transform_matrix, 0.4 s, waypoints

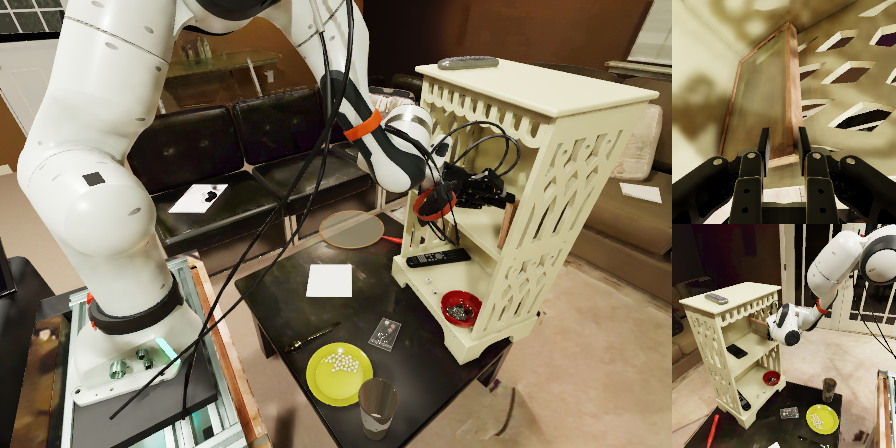R 737 -155 520, 72 -63 -30, -10 -52 85, 27. Camera 101 -499 915, 40 70 -59, 86 -51 -2
matrix: 0.691 -0.100 0.716 0.737 0.577 -0.520 -0.630 -0.155 0.435 0.848 -0.302 0.520; gripper: 0.027

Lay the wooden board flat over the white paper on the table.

matrix: 0.712 -0.089 0.696 0.741 0.593 -0.455 -0.665 -0.150 0.375 0.886 -0.271 0.515
